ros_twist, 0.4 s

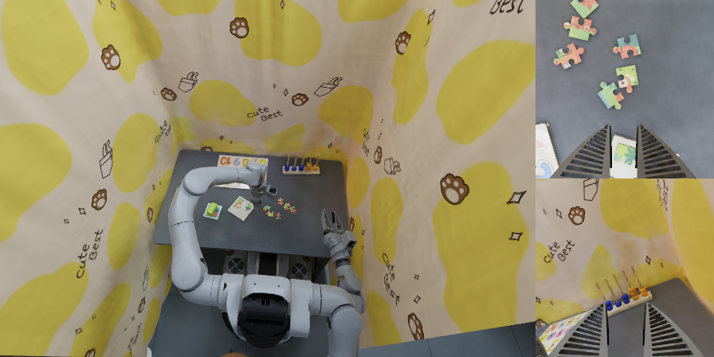R 426 -262 212, 97 16 -17, 7 -91 -41, 47. L 523 77 54, 1 -1 -100, -97 23 -1, 32. Camera -159 3 1384, 54 2 -84, 8 -100 2

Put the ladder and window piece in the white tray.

right_twist: {linear: {x: 0.000, y: 0.000, z: 0.000}, angular: {x: 0.00, y: 0.00, z: 0.00}}
right_gripper: {position: 0.047}
left_twist: {linear: {x: -0.029, y: -0.156, z: -0.037}, angular: {x: 0.00, y: 0.01, z: 0.39}}
left_gripper: {position: 0.032}
